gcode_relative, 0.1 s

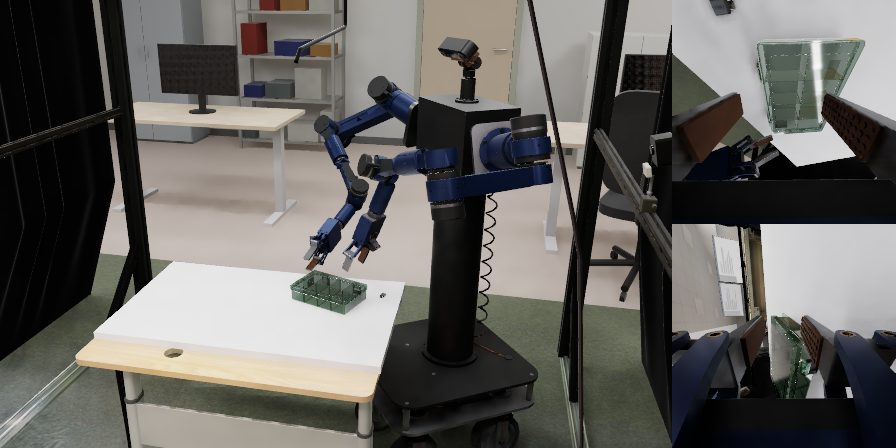R 419 -113 68, 71 61 -34, -22 -27 -94, 38. L 334 54 113, 24 -26 -93, 81 58 5, 75. Camera 980 1676 882, -32 -88 -34, -94 34 0

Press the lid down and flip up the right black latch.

T1 G91 G1 X-3.5 Y-3.2 Z2.2 A0.0 B0.0 C0.0 S42.4
T2 G91 G1 X1.1 Y0.3 Z-0.5 A0.2 B0.0 C-0.9 S75.4
